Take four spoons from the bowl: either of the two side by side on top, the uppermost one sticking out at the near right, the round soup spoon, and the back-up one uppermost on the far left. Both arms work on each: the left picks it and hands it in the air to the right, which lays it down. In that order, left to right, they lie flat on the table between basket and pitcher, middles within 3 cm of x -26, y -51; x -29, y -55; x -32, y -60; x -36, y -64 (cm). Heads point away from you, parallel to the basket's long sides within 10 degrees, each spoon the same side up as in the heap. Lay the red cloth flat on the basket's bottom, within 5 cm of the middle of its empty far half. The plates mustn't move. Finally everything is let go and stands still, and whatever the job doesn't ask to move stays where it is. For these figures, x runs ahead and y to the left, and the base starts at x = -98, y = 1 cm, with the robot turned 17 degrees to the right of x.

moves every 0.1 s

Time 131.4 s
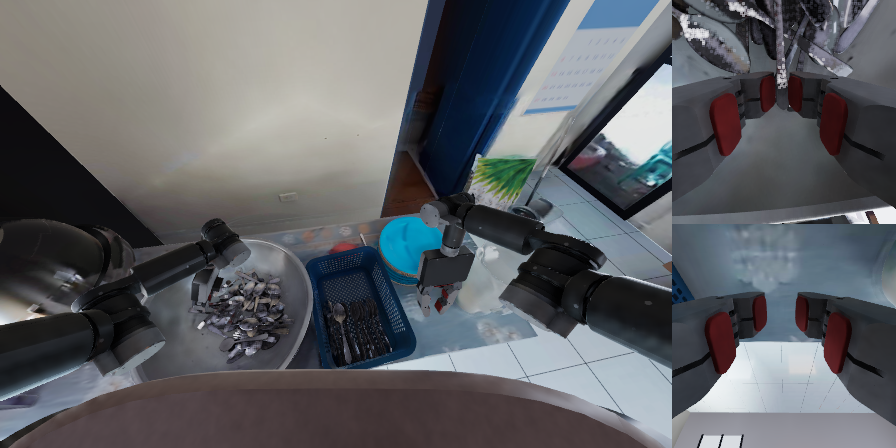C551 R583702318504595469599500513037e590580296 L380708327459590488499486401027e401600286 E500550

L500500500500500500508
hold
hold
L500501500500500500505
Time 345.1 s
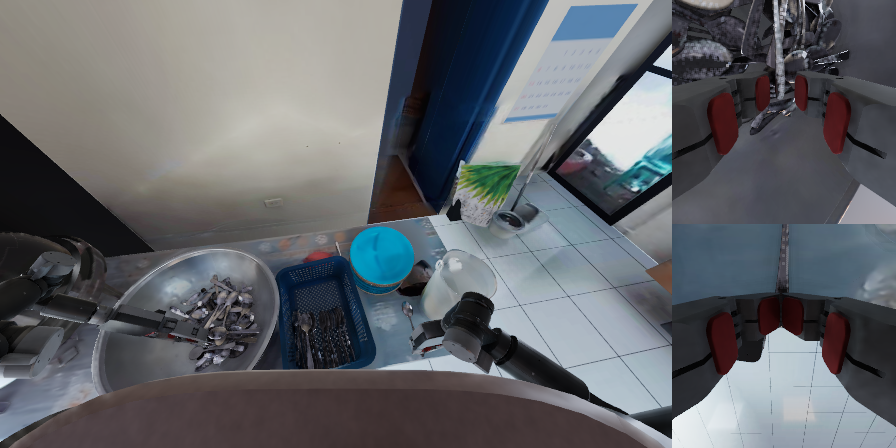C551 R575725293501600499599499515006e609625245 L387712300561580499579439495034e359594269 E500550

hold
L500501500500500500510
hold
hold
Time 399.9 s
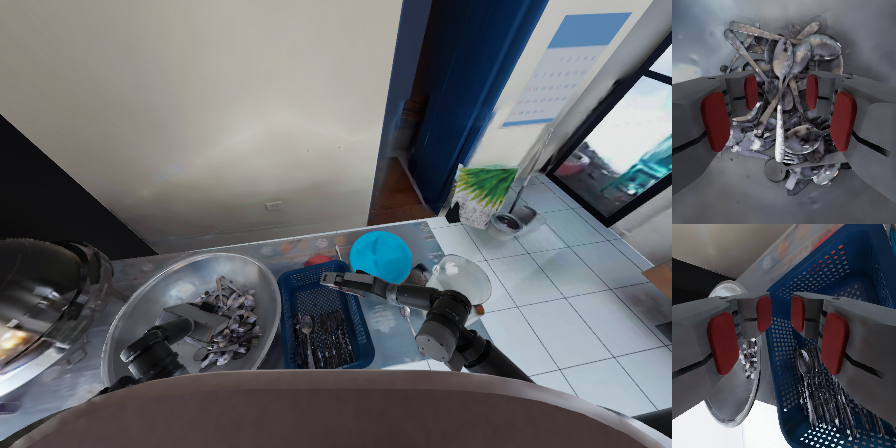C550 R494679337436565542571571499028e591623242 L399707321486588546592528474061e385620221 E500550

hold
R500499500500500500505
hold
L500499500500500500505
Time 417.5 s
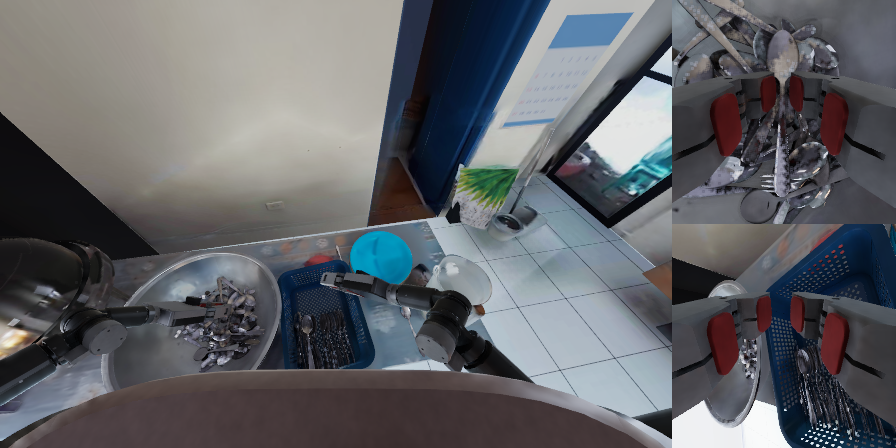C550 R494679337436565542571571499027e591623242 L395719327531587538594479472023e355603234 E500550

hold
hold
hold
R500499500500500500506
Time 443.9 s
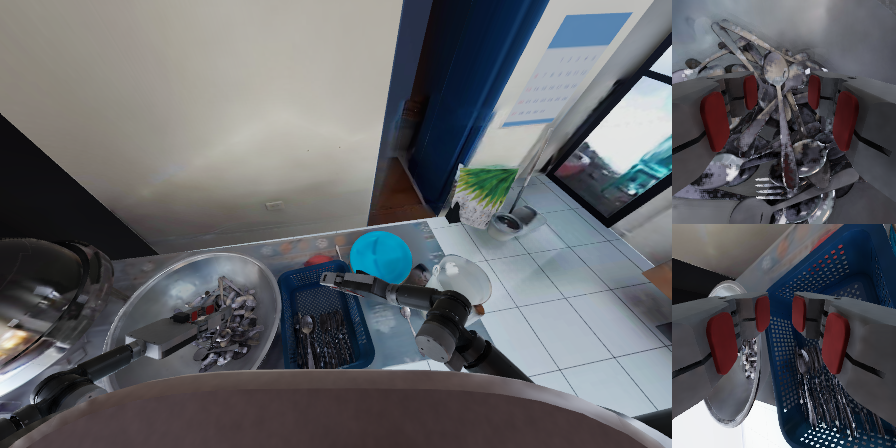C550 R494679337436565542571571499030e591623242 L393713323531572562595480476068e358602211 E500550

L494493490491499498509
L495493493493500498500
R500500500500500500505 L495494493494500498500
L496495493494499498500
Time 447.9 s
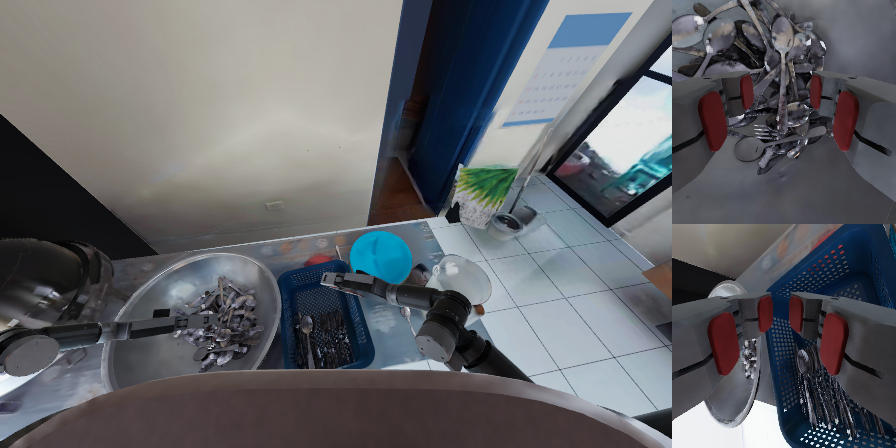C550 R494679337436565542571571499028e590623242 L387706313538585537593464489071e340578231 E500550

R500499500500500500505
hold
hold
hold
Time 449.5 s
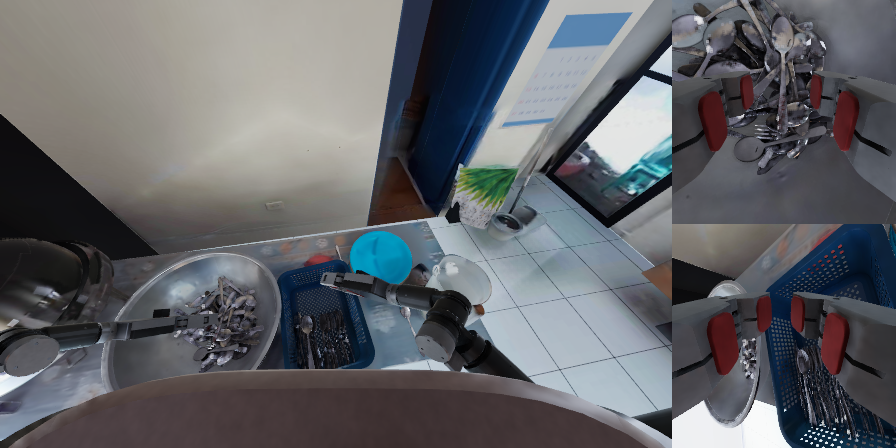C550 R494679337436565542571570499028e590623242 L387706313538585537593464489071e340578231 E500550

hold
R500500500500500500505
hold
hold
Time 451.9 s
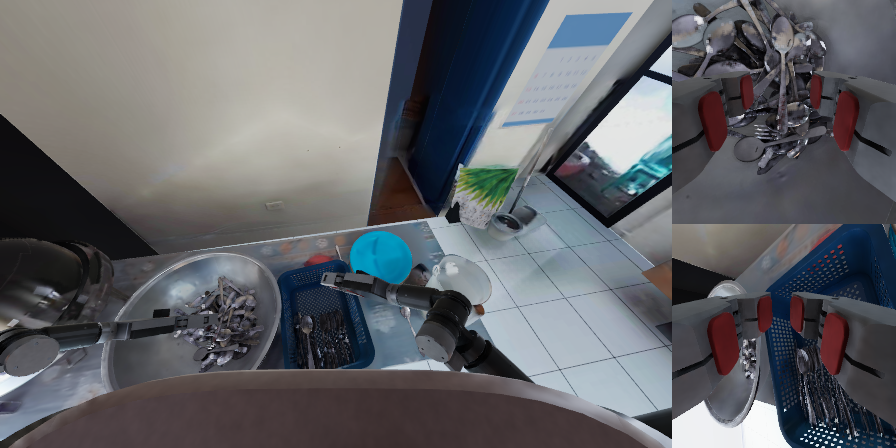C550 R494679336436565542571570499025e590623242 L387706313538585537593464489071e340578231 E500550

hold
R500500500500500500505
hold
hold
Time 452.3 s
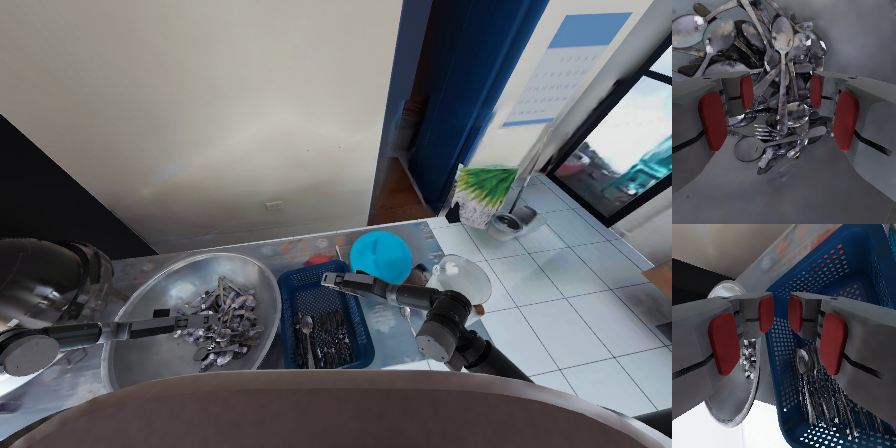C550 R494679336436565542571570499023e590623242 L387706313538585537593464489071e340578231 E500550

R500499500500500500505
hold
hold
hold
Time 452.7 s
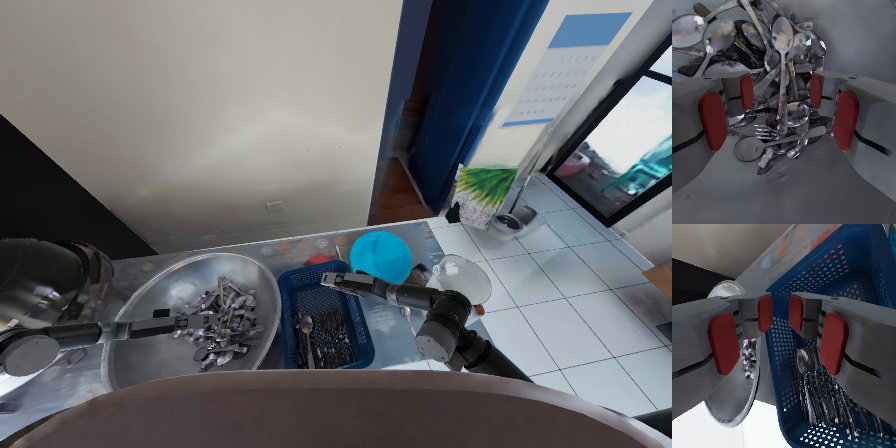C550 R494679336436565542571570499028e590623242 L387706313538585537593464489071e340578231 E500550

hold
hold
hold
hold
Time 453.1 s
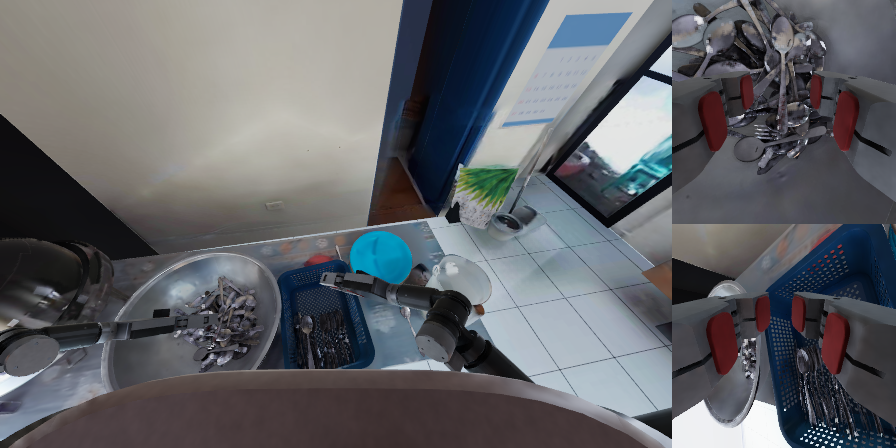C550 R494679336436565542571570499030e590623242 L387706313538585537593464489071e340578231 E500550

hold
hold
hold
hold
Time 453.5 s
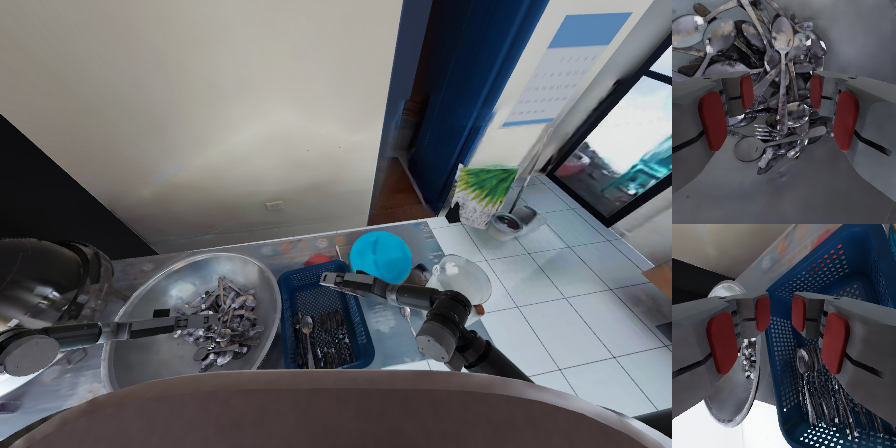C550 R495679336436565542571570499028e590623242 L387706313538585537593464489071e340578231 E500550

hold
hold
R500500500500500500505
hold
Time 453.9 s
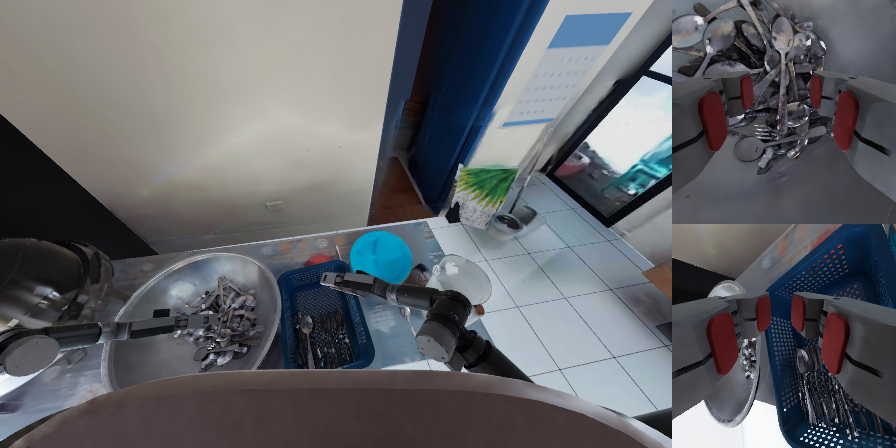C550 R495679336436565542571570499026e590623242 L387706313538585537593464489071e340578231 E500550

hold
hold
hold
hold
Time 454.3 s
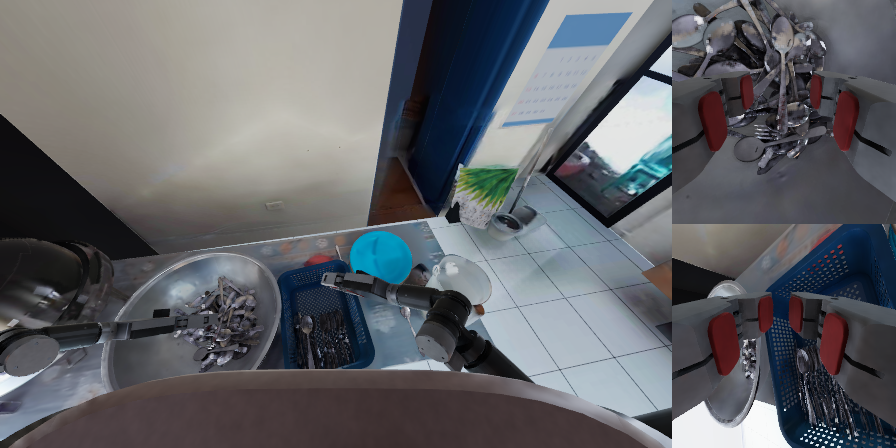C550 R495679336436565542571570499026e590623242 L387706313538585537593464489071e340578231 E500550

hold
hold
hold
hold
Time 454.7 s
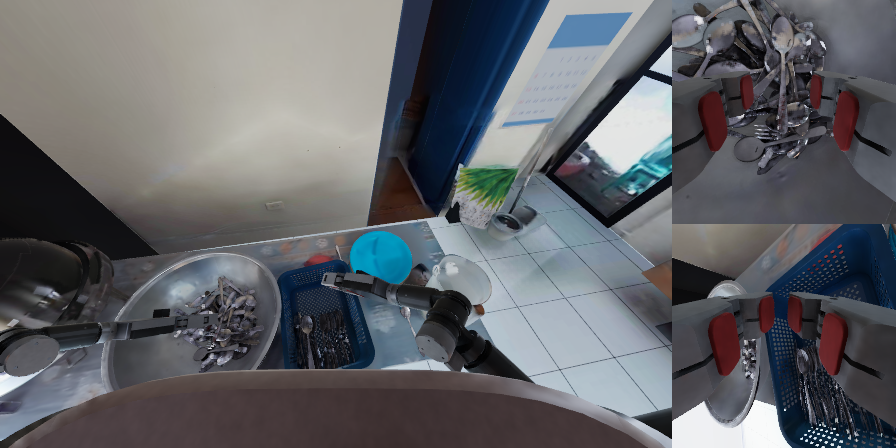C550 R495679336436565542571570499026e590623242 L387706313538585537593464489071e340578231 E500550

R500500500500500500506
hold
hold
hold
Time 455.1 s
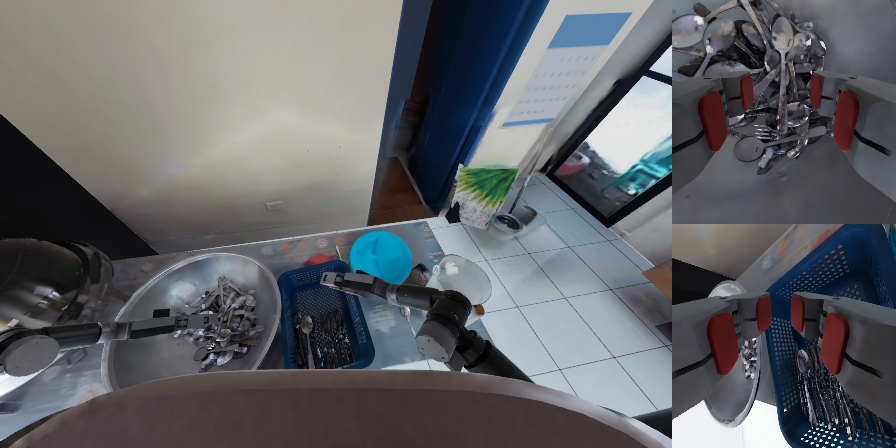C550 R494679337436565542571571499028e590623242 L387706313538585537593464489071e340578231 E500550

hold
hold
hold
R500499500500500500506
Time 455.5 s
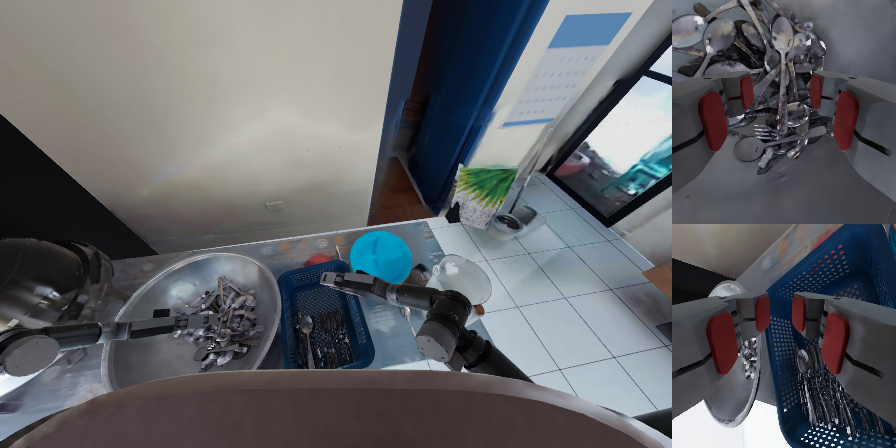C550 R494679337436565542571571499030e590623242 L387706313538585537593464489071e340578231 E500550

hold
hold
R500499500500500500505
hold
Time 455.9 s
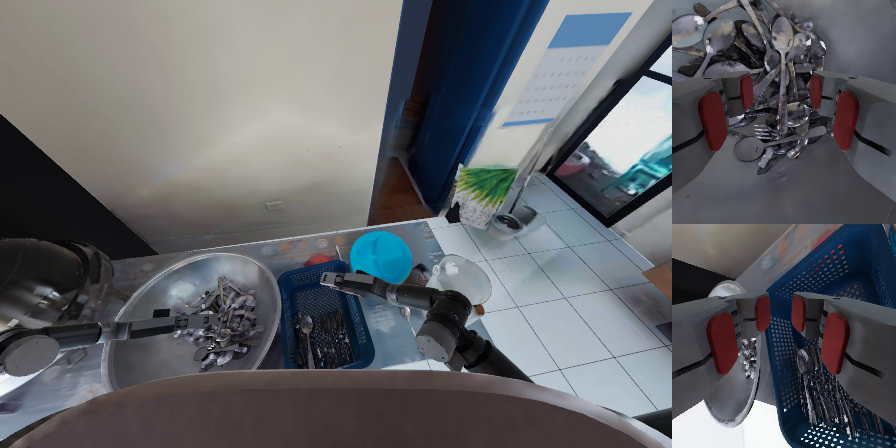C550 R494679337436565542571570499027e590623242 L387706313538585537593464489071e340578231 E500550

hold
hold
hold
hold
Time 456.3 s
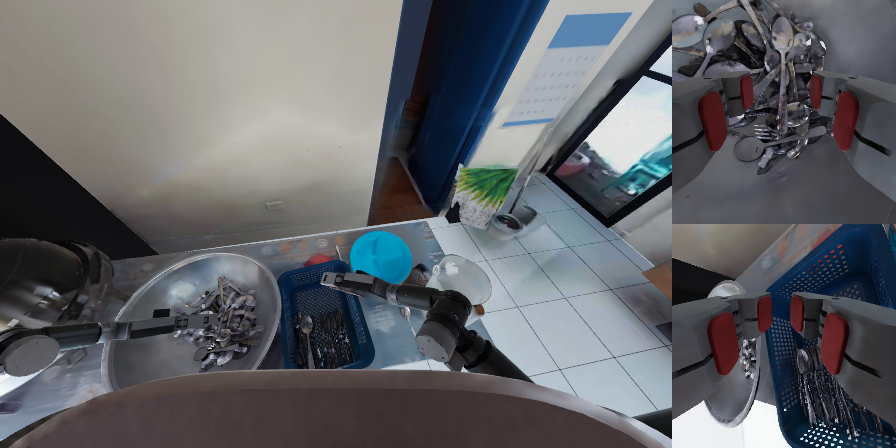C550 R494679336436565542571570499027e590623242 L387706313538585537593464489071e340578231 E500550

hold
R500500500500500500506
hold
hold
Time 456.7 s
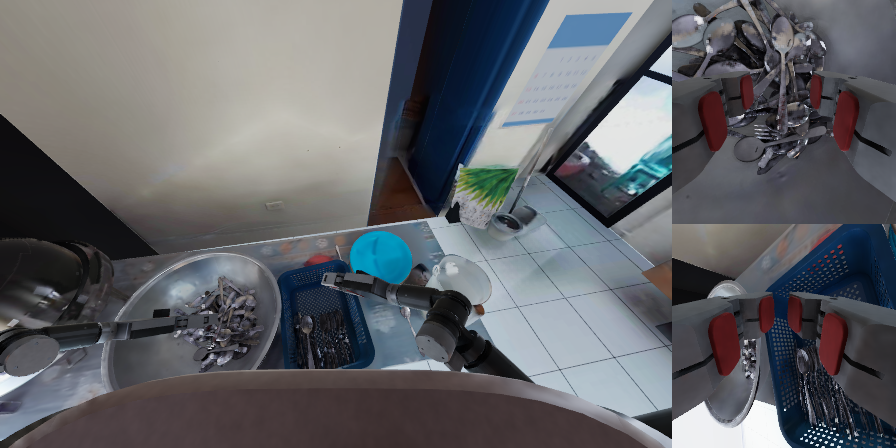C550 R495679336436565542571570499027e590623242 L387706313538585537593464489071e340578231 E500550

R500500500500500500505
hold
hold
hold
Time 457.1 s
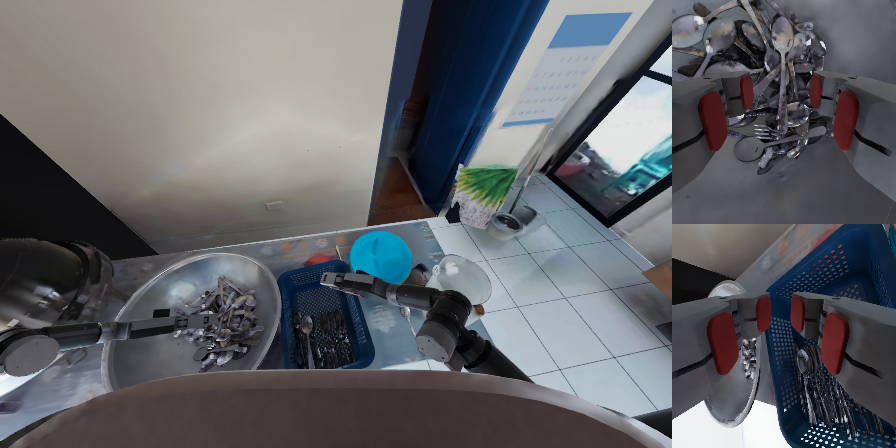C550 R494679337436565542571570499029e590623242 L387706313538585537593464489071e340578231 E500550

hold
hold
hold
R500499500500500500505
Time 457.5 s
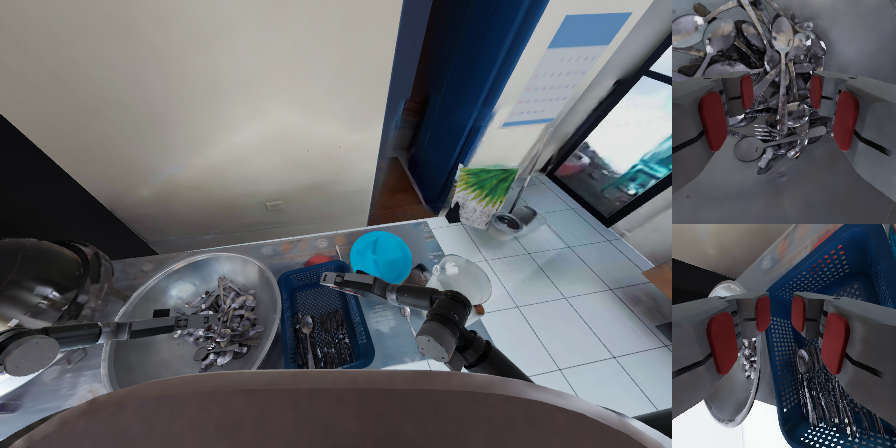C550 R494679337436565542571570499030e590623242 L387706313538585537593464489071e340578231 E500550

hold
hold
hold
R500499500500500500505
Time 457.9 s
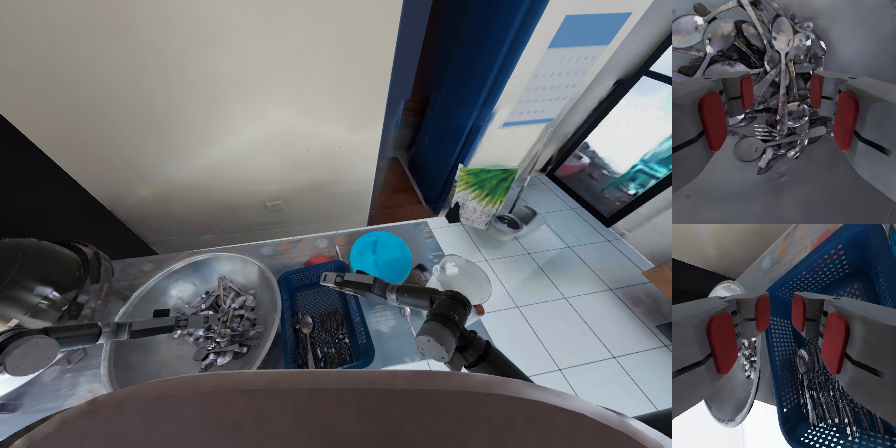C550 R494679337436565542571570499030e590623242 L387706313538585537593464489071e340578231 E500550

hold
hold
R500500500500500500505
hold
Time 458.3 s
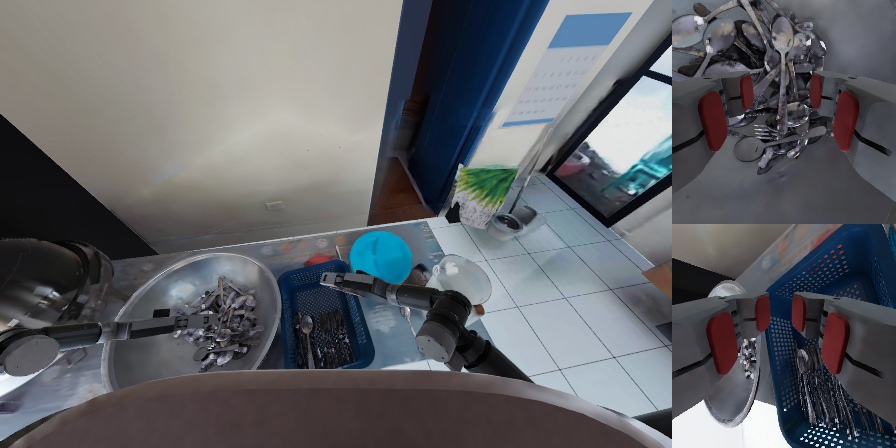C550 R494679336436565542571570499027e590623242 L387706313538585537593464489071e340578231 E500550

hold
hold
hold
hold
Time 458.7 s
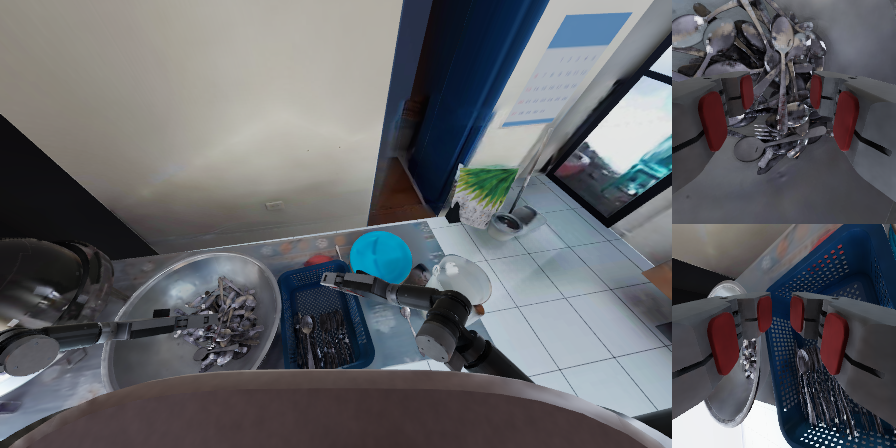C550 R494679336436565542571570499025e590623242 L387706313538585537593464489071e340578231 E500550

hold
R500500500500500500506
L500500497503506505460
L501501494507511510460
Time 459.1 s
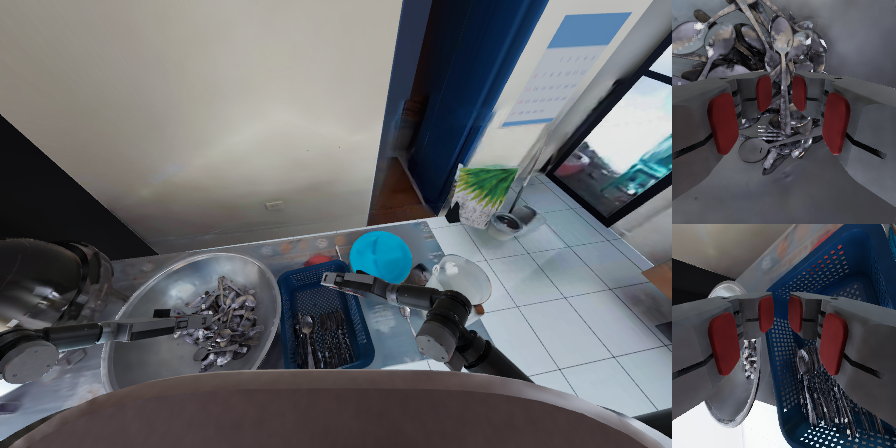C550 R494679337436565542571571499023e590623242 L387706313536585538593467485028e340579230 E500550

R500499500500500500505 L502501492508513511500
L502501492508512510506e510514473
L501501493508513510500
L501502492508513510500
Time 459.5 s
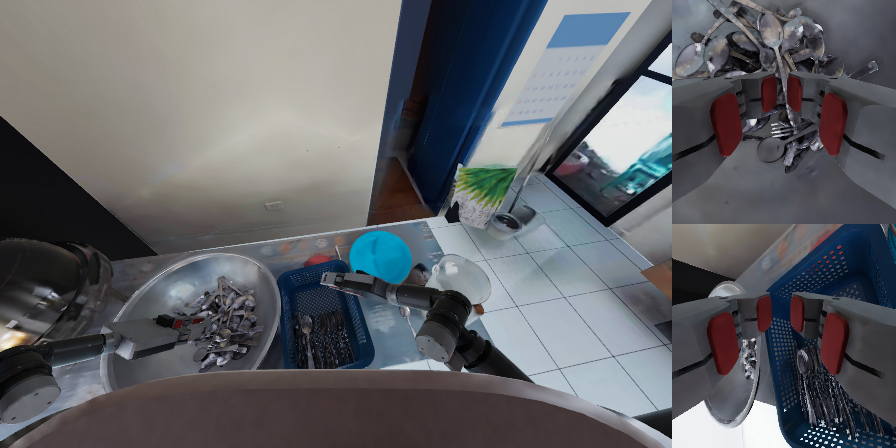C550 R494679337436565542571570499029e590623242 L388707309529586542591488461023e345586217 E500550

L501501493509512511505e517515471
L502501492508512511505e518514471
L503501492508512511500
R500500500500500500505 L502501493508512510500
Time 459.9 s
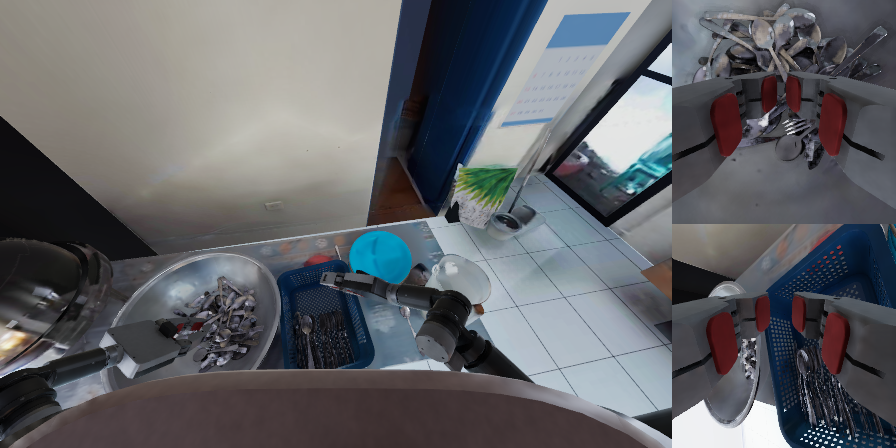C550 R494679337436565542571570499030e591623242 L389708307523585548582509444025e352591205 E500550

L502502492508512510507
L501502492509513511500
L501502491508512511500
L501502491508512511500
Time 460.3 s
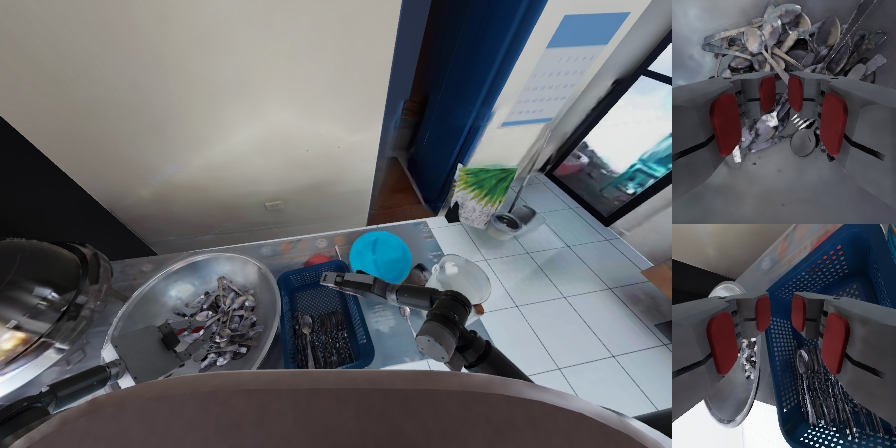C550 R494679337436565542571571499030e591623242 L389708304520582554569528433022e359593197 E500550

L502501492508513510507
L501502491508512510500e517500482
R500499500500500500505 L501502492508512511500
L501502491508512511500
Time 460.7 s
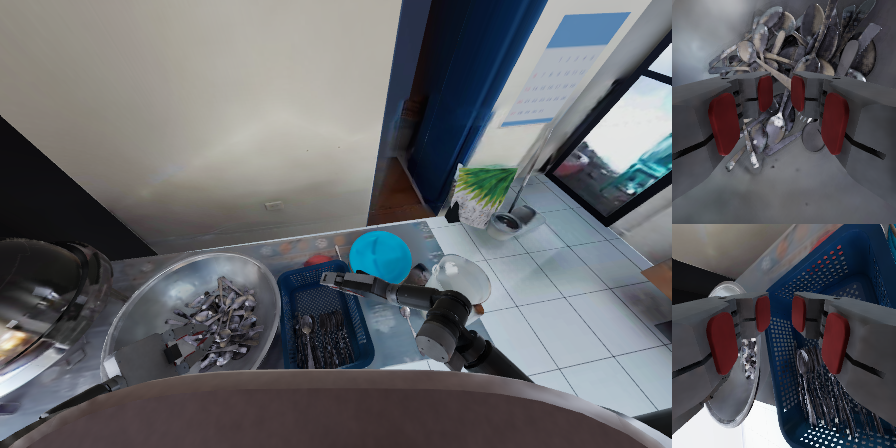C550 R495679337436565542571571499027e591623242 L391709301518577561546548425028e368594188 E500550

L500501493508512511500
L499502492508512511500
L500502492508512511500
L500502492508512511507
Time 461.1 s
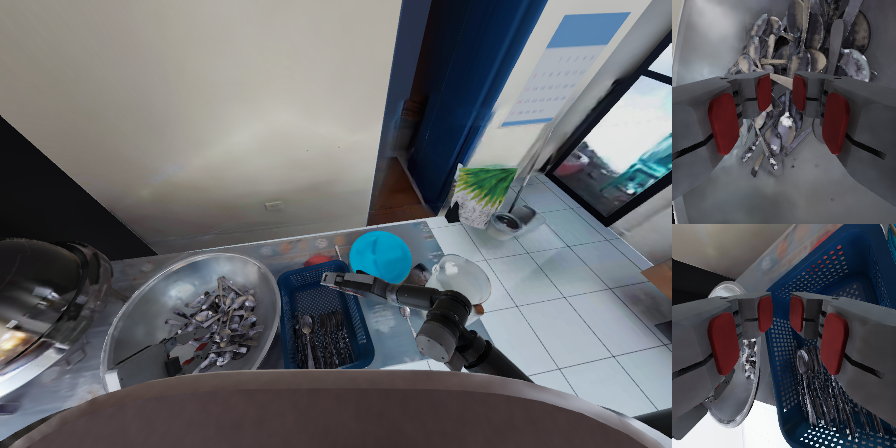C550 R495679337436565542571571499025e591623242 L391709298518573566524562425030e377595183 E500550

L500504494508511510500
L498508494506509509500
L499507498504506505500
L499507500501502502505
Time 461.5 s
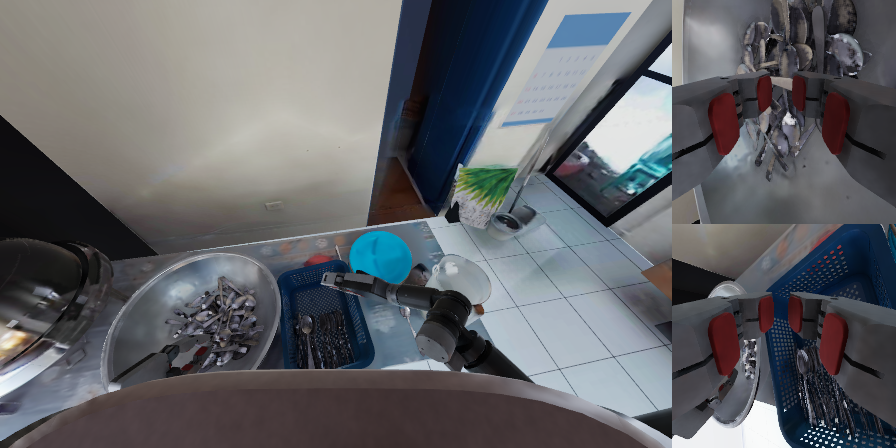C550 R495679336436565542571570499027e591623242 L391712295519569570505571430028e385598182 E500550

R500500500500500500506 L500507500501501501500
L501506500501501501500
L500506500501501501506
L500503501
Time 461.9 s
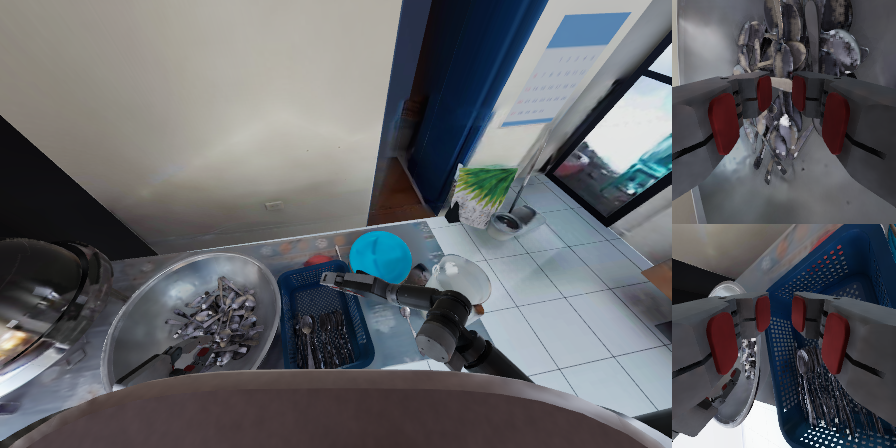C550 R495679336436565542571570499030e591623242 L392715295519568571503572430027e387600183 E500550

L499503501
L500504500
L500504500500500500507
R500499500500500500505 L500503501
